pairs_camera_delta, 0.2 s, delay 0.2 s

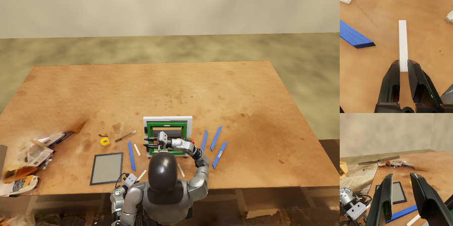R -126 153 787, -100 -9 -4, 4 -79 61, 24. L -205 425 945, 44 -5 90, 77 53 -35, 11. Camera 1034, 0 -55 -84

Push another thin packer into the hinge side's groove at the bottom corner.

R: position x=-17 y=+9 z=+36 rotation rx=-1.0 ry=+14.9 rz=-24.7 grip=-1 | L: position x=-4 y=-22 z=-27 rotation rx=+1.9 ry=-0.7 rz=+1.8 grip=-11
